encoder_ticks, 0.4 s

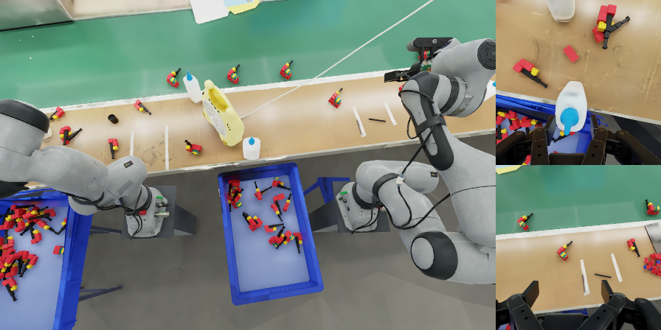R joints -5 -64 -5 -159 0 123 -9, 347 -528 410, 48 1 -88, 0 -100 -1, 89. L joints 35 -5 37 -139 5 135 51, 147 933 182, 0 0 -100, 29 -96 0, 53. Camera -221 25 1179, 32 -1 -95, -3 -100 0
1995,1317,1988,239,2050,3445,1949,89,2448,1986,2467,463,2109,3581,2625,53

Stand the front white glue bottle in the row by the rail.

1995,1317,1988,239,2050,3445,1949,89,2446,2011,2468,473,2094,3590,2629,52
